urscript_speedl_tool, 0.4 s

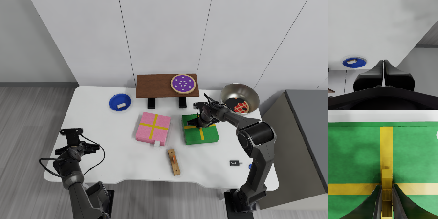R 197 913 492, -2 98 21, 99 0 10, 11. L -355 787 329, -21 79 58, -98 -12 -18, 0. Camera 982, 0 84 55, 100 0 0

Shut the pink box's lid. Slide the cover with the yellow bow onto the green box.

speedl(in_tool([0.010, 0.000, 0.002, 0.00, 0.00, 0.00]), a=5) # right
rq_move(255) # right
speedl(in_tool([-0.001, 0.000, 0.000, 0.00, 0.00, -0.01]), a=5) # left
rq_move(255) # left
